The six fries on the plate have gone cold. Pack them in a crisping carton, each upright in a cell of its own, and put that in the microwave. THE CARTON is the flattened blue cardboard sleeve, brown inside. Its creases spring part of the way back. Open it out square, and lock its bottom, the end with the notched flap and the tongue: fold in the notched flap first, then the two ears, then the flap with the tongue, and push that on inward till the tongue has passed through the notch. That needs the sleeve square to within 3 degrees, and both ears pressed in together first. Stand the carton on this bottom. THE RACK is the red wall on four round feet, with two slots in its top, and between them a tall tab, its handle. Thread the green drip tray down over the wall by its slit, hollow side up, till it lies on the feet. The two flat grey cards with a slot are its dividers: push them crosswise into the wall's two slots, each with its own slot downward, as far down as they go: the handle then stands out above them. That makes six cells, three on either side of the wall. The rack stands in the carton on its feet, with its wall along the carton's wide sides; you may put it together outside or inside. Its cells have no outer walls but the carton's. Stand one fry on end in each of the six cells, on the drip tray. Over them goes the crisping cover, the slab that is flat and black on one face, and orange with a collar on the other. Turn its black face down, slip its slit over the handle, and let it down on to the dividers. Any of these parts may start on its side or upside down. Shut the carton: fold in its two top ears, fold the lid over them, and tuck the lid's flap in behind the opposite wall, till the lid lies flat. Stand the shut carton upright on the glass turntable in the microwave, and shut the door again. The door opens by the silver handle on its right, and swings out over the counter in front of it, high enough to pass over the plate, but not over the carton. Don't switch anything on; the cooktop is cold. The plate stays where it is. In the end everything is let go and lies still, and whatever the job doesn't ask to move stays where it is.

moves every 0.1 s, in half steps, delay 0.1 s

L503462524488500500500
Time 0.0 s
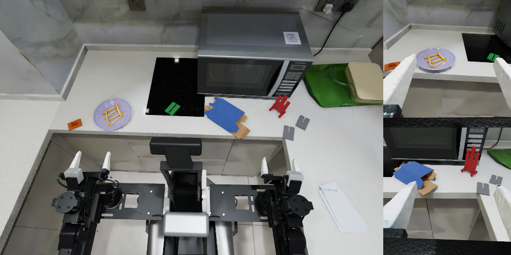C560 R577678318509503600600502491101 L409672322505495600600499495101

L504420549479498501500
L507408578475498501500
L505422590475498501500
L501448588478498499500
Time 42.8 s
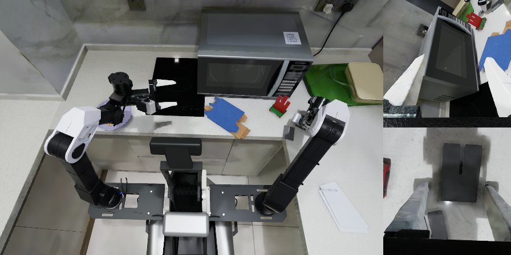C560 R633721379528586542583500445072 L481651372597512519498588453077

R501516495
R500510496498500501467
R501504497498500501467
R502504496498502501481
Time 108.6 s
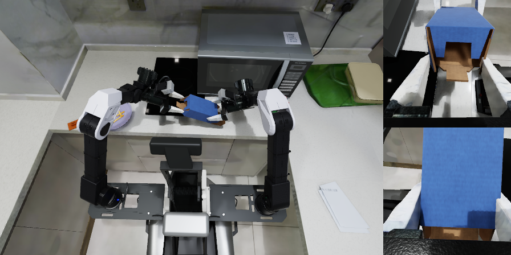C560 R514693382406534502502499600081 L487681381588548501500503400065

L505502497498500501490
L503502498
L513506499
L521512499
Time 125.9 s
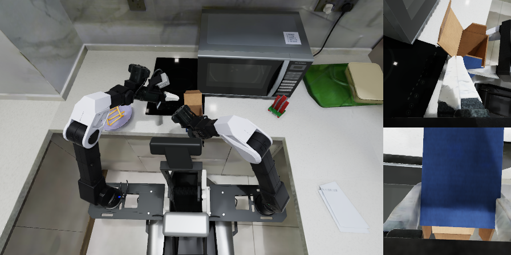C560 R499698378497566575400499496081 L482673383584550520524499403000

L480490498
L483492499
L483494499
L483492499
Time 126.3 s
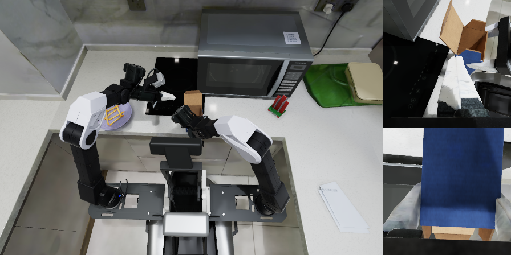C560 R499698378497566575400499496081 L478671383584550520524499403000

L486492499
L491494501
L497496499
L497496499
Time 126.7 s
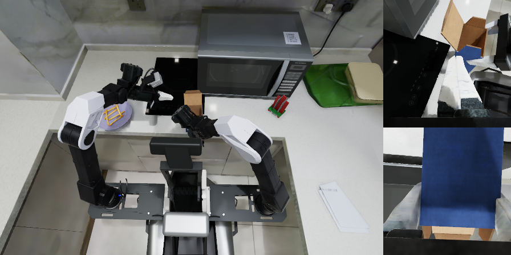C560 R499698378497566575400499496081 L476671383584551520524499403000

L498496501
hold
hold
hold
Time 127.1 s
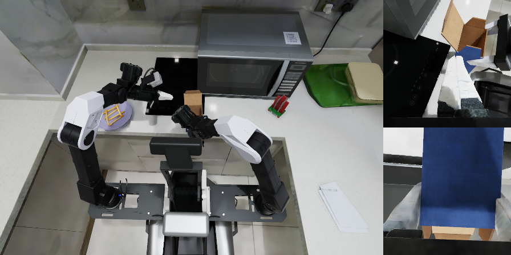C560 R499698378497566575400499496081 L475670383584550520524499403000

R500500500502500499520
R500500500502500499520
R502502499500498500514
hold
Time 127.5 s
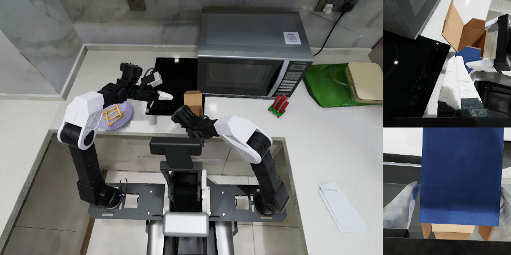C560 R499698378497565576400499496099 L475670383584550520524499403000

hold
hold
hold
R501490474
R501482448
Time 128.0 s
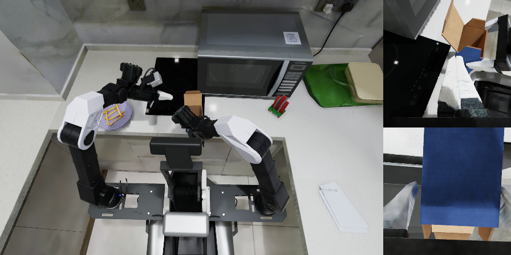C560 R499698377497566575400500496100 L475670383584550520524499403000

R499462447497500499485
R496446463496500500485
R494432490495500503471
R495428503495500503478
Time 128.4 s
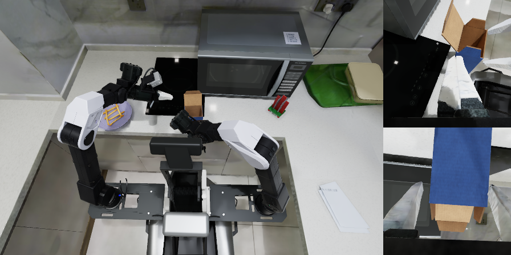C560 R500693368498569573400502496081 L475670383584550520524499403000

R494442517495500503473
R496456528497502502483
R500476539500502500483
R499494545500502500490
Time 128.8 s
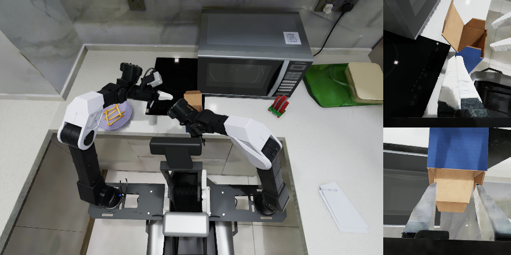C560 R499682370497571571400500495049 L475670383584550520524499403000

R501516544500502500495
R501530544
R500526528497502499535
R503516512496502498535
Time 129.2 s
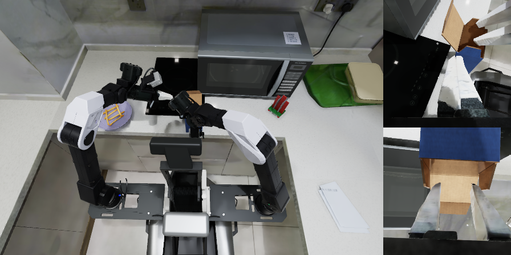C560 R499683379497570571400500495047 L475670383584550520524499403000

R500506504499500498521
R499502503
R499504503
hold
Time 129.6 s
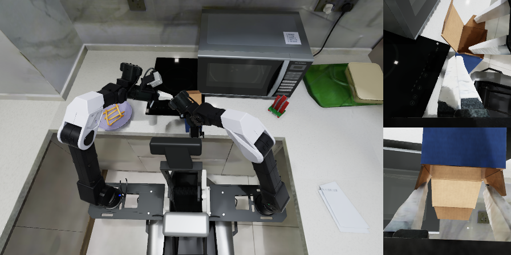C560 R499684379497571571400501496074 L475670383584550520524499403000

hold
R501490490500500500493
R501478478500500500493
R500462458
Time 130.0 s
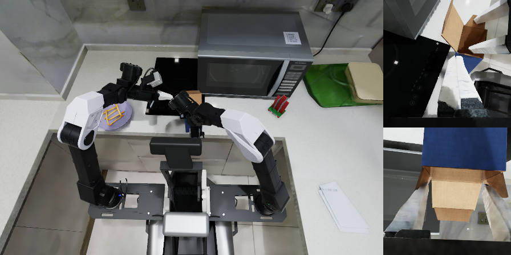C560 R499685379498571570400502496070 L475670383584550520524499403000

R498450443
R496444435
R498444434
R498462457
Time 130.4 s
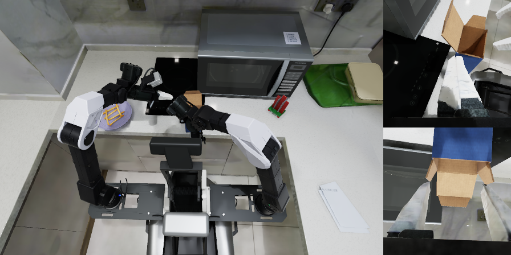C560 R500678369499572570400502496068 L475670383584550520524499403000

R497478483
R500490496
R501496497
R501496497
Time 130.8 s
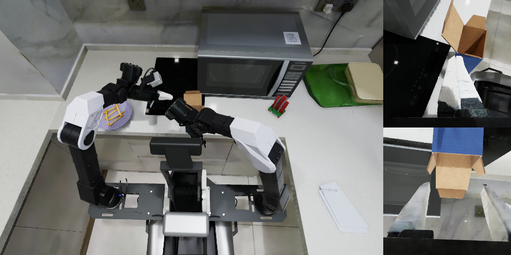C560 R499674365497571570400501495068 L475670383584550520524499403000

hold
hold
hold
hold
hold
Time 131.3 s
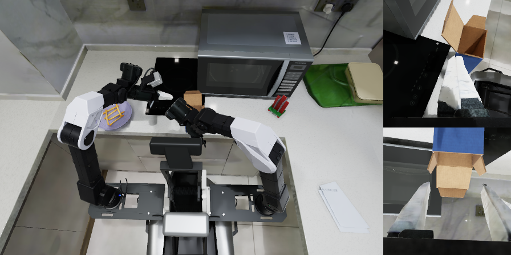C560 R499674365497571570400501495068 L475670383584550520524499403000

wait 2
R513502506499514510500
R524504513500526519500
R534504517501530521500
R536504521501532521500
R536504521502532522495
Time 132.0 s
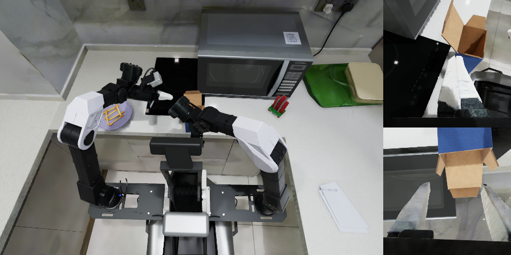C560 R503674367500571571402487513068 L475670383584550520524499403000

R534504522502530522495
R536504521501530521495
R537504522502532522500
R537504522503530521500
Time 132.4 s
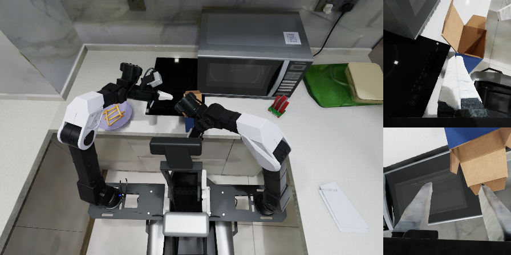C560 R510675371505570571411471535062 L475670383584550520524499403000

R538506521503530521500
R537504520503532521500
R537504520503532521500
R538504521503530521495
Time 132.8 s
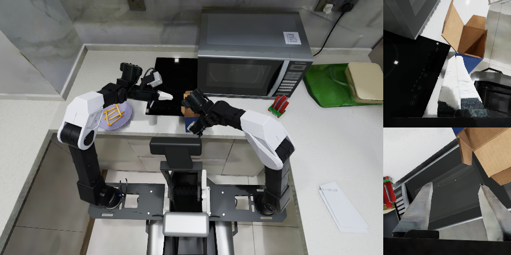C560 R517676375509570571427457552061 L475670383584550520524499403000

R540506520503530521495
R542506519503532521495
R539506519503530521500
R539506519504530523500
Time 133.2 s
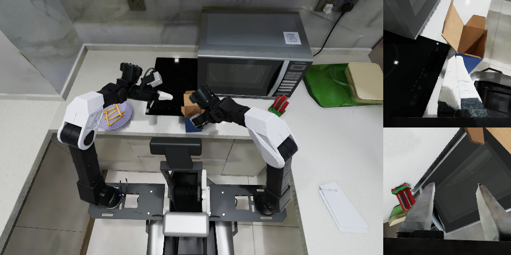C560 R524676379514570570448445565055 L475670383584550520524499403000

R541506518506530522500
R541504518505530520500
R541504518505532520500
R541506518506532522495
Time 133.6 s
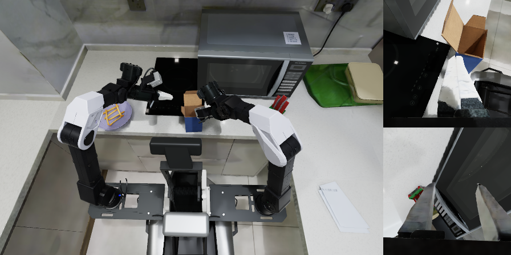C560 R531677381518569570470436571054 L475670383584550520524499403000

R542506517506530522495
R544506516506530522500
R542506517508530521500
R542506517508530521500
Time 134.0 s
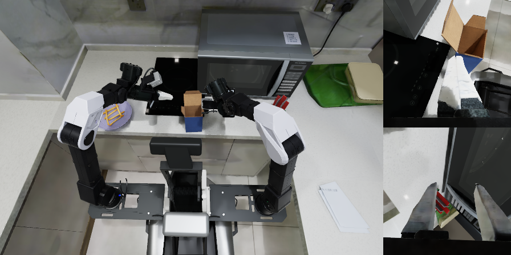C560 R538678385523569569497430571050 L475670383584550520524499403000

R543506514508530521500
R544506516508532521500
R543506514508530521500
R543506514508530521495
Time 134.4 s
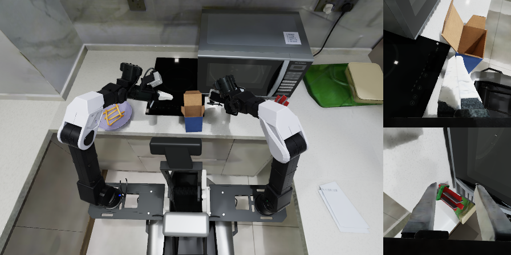C560 R548678388528568567527427563050 L475670383584550520524499403000

R545508513508530521495
R545508513510530520500
R545510513510532520500
R544510511510530520500
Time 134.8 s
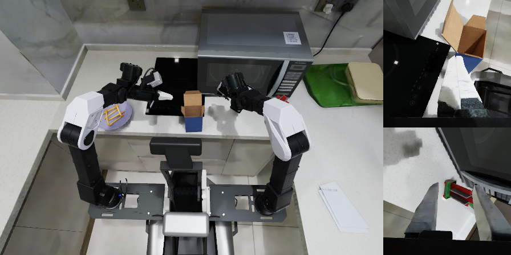C560 R556679390532568566551429549045 L475670383584550520524499403000

R545508513509530518500
R546510510509530518500
R546510510511530519500
R546508510512530521500
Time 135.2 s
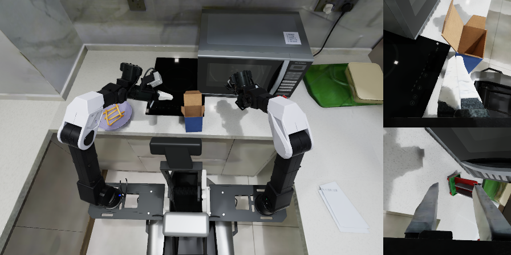C560 R564679393537568564569434530045 L475670383584550520524499403000

R546510510510530520500
R546510510511532519500
R546510510511530519500
R546508510513530518500
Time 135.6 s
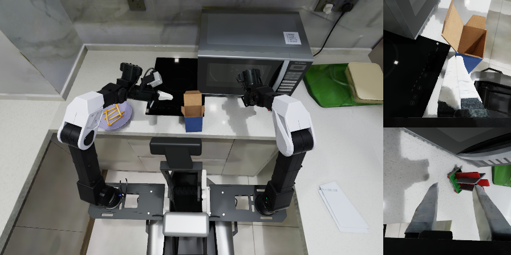C560 R573681394541568561582444507045 L475670383584550520524499403000

R547508509513532518500
R546510507513530518500
R546510507513530518500
R546508507513530518500
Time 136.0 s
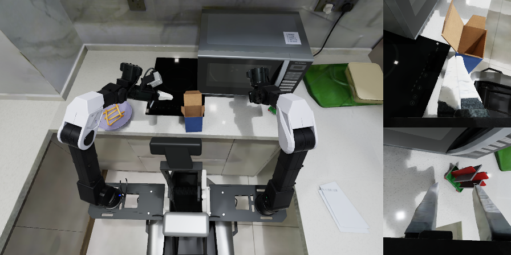C560 R581681395545567559588456482045 L475670383584550520524499403000

R545510508513530518500
R545508508515530517500
R545506508515530517500
R545506506515530517500
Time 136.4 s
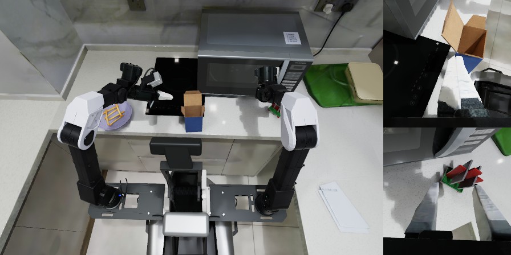C560 R590682396549567555586470459045 L475670383584550520524499403000

R545508506516530516500
R528508504509516511500
R524506505508514509500
R526506505511518510500
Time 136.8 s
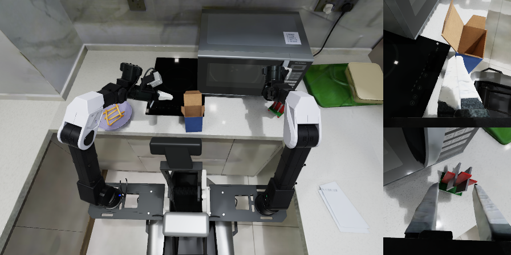C560 R597683397552567553580483442045 L475670383584550520524499403000

R529504506510518508500
R517504506506510506500
R513504506505508504500
R515504505506510506500
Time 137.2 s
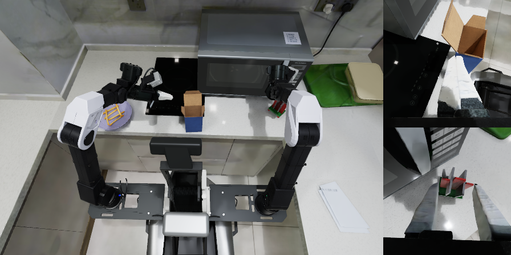C560 R601683397554567552575491434045 L475670383584550520524499403000

R517504506506512506500
R519504505506512506500
R516506504506512506500
R514506503503508505500
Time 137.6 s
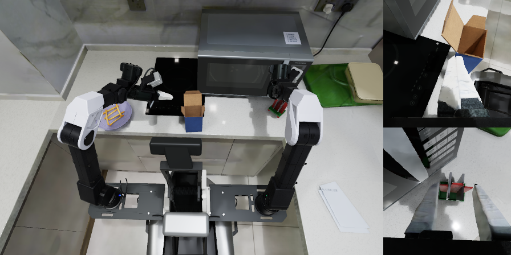C560 R603683398555566551569498428045 L475670383584550520524499403000

R507504503
R504502502
R501504502
R501504502
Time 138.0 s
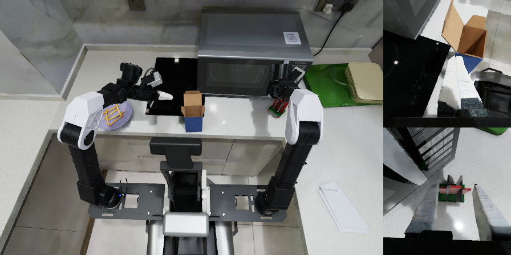C560 R605683398556567550567499426045 L475670383584550520524499403000

R501504502
hold
hold
hold
hold
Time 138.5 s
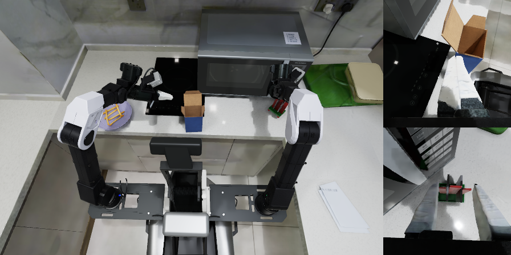C560 R605684398555567549567499426045 L475670383584550520524499403000

hold
R506516506
R510530508
R510534506
R508536502
R507530503
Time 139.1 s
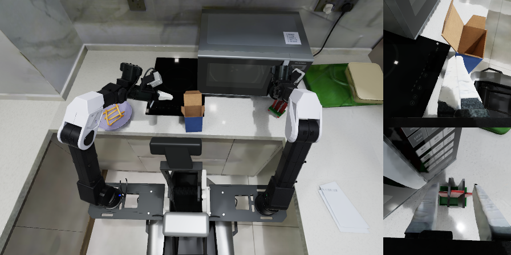C560 R606687400555566550567501426045 L475670383584550520524499403000

R505526501
R504524500
R503520501
R501520497
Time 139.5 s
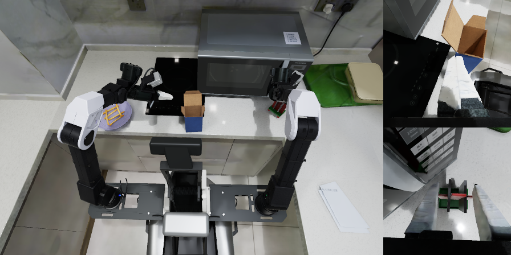C560 R607691401555566550567501426045 L475670383584550520524499403000

R501520497
R501520497
R501514497497498499464
R500508496497498499464
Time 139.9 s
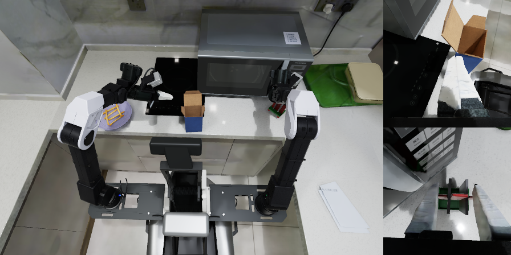C560 R607694401555566550567500426038 L475670383584550520524499403000

R500504496499500498479
R500502496499500498491
R498504497497500499491
R498504497497500499491
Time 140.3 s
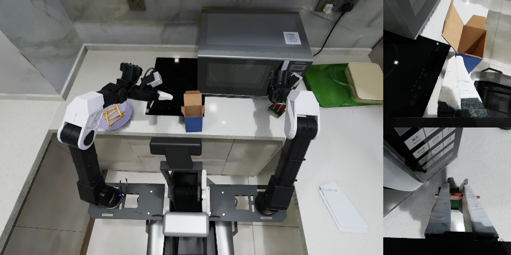C560 R607694401555566550567500426019 L475670383584550520524499403000

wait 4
R501494497 L496518477502494492540
R501486497 L490538457507488484540
R500484500 L490536457503492489540
R497460499 L491540454503492489540
R495434499504498500490 L491542450506488483540
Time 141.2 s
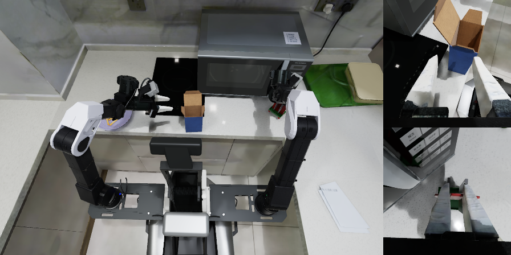C560 R608694399556568547567497426019 L474675378586542528531500405053

R496436505509498499490 L491538454503492489540
R478446487512492500490 L493536460500494493524
R460460464507488500490 L495528464504492488509
R450460451505486501490 L492540456502492487500
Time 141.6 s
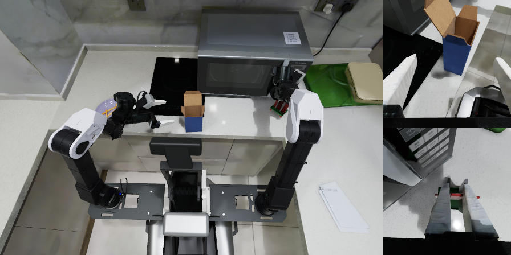C560 R606687396555568549568497427019 L472680370588532536537501407100

R446454456510486501490 L494532471499496494500
R442454458510484501490 L498522485
R438456458507484500490 L501504497
R458464476507490500490
